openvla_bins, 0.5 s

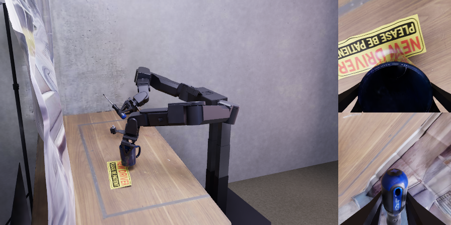R -284 1 1925, -78 57 -26, 3 -39 -92, 33. L -208 189 1625, -22 91 36, 7 -35 93, 81. Base. Camera 840, 0 -94 -34

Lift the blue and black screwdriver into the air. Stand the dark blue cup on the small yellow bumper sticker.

142 142 89 133 63 158 0 120 126 113 127 69 107 103 128 128 128
